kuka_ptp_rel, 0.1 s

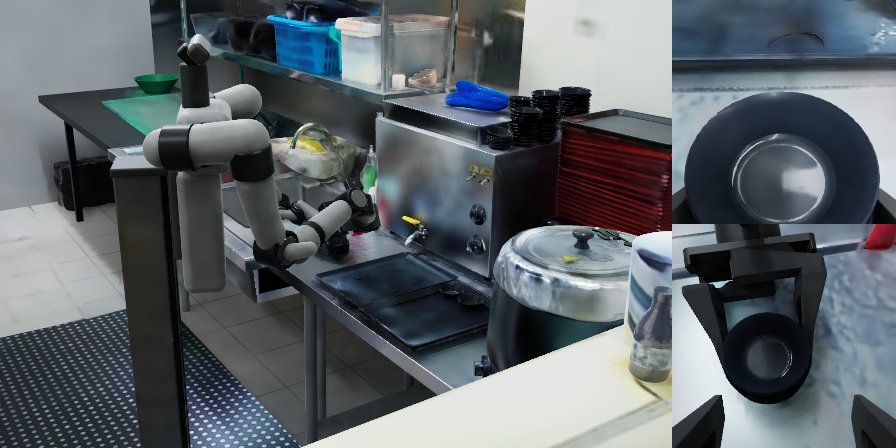R joints -4 -7 -45 -94 -34 30 -69, 369 271 115, -18 79 -59, 98 22 0, 57. L joints -11 61 -46 -55 55 -54 -70, 339 331 22, 36 -87 -35, -92 -38 1, 62. Camera 66 -1683 844, 13 93 -34, 99 -13 0

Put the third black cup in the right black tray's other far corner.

R: PTP_REL {A1 0.99, A2 -1.39, A3 -1.64, A4 1.34, A5 -1.12, A6 1.14, A7 2.27}
R: GRIP(73.8)
L: GRIP(57.3)
